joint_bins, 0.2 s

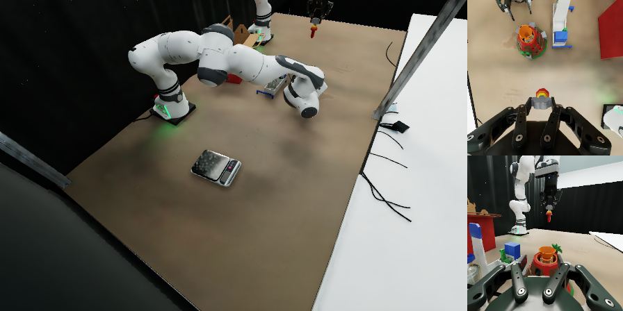R joints -6 72 42 -75 51 113 -132, 561 -25 133, -36 93 -8, 93 37 6, 74. L joints -18 -3 -11 -121 0 119 61, 469 267 299, 0 0 -100, -100 -1 0, 49. Camera 811 -1087 771, -37 48 -80, 84 54 -6

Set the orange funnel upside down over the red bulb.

130 137 128 138 130 124 133 209 128 128 128 128 128 128 128 24
